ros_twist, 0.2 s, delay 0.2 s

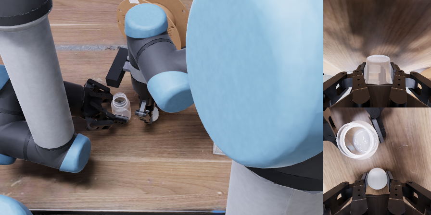R 341 34 24, 0 0 -100, 97 -26 0, 34. L 338 108 29, 14 -81 -57, 98 18 0, 41. Camera -122 -1 722, 56 1 -83, 1 -100 0

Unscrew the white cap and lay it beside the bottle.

right_twist: {linear: {x: 0.002, y: 0.003, z: -0.001}, angular: {x: 0.00, y: 0.00, z: 0.00}}
right_gripper: {position: 0.000}
left_twist: {linear: {x: 0.001, y: 0.002, z: -0.001}, angular: {x: 0.00, y: 0.00, z: 0.00}}
left_gripper: {position: 0.002}
